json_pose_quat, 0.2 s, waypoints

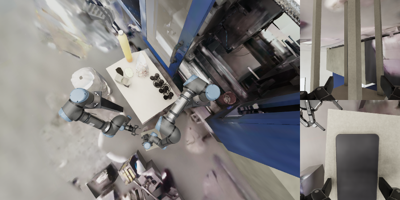R -462 12 544, 0 0 -100, 39 -92 0, 88. L -357 128 396, -33 -91 -23, 94 -34 0, 88. Camera -197 -26 2188, 17 0 -99, -2 -100 0
{"right": {"position": [-0.462, 0.012, 0.544], "rotation": [0.001, -0.980, -0.197, 0.000], "gripper": 0.088}, "left": {"position": [-0.357, 0.128, 0.396], "rotation": [0.356, 0.642, 0.449, -0.510], "gripper": 0.088}}

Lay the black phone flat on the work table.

{"right": {"position": [-0.462, 0.013, 0.549], "rotation": [0.002, -0.980, -0.197, 0.003], "gripper": 0.047}}
